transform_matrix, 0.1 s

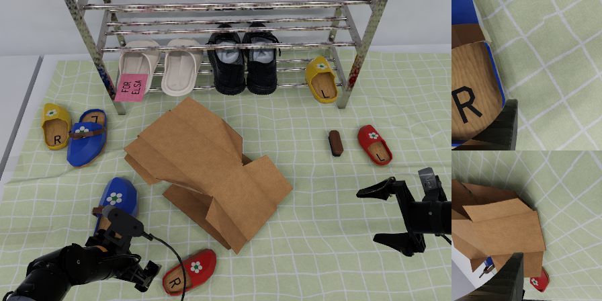R 261 -252 125, 31 67 -68, -64 -38 -67, 99. L 212 228 61, 33 -27 -91, -55 -83 4, 97. Camera 6 50 777, 54 -2 -84, -3 -100 0
right matrix: 0.700 -0.641 0.314 0.261 -0.644 -0.377 0.666 -0.252 -0.309 -0.668 -0.677 0.125; gripper: 0.099
left matrix: 0.766 -0.555 0.325 0.212 -0.489 -0.831 -0.265 0.228 0.417 0.044 -0.908 0.061; gripper: 0.097

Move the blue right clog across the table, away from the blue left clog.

right matrix: 0.701 -0.642 0.312 0.261 -0.643 -0.378 0.666 -0.252 -0.309 -0.667 -0.678 0.125; gripper: 0.100
left matrix: 0.825 -0.421 0.378 0.234 -0.371 -0.907 -0.200 0.257 0.427 0.025 -0.904 0.077
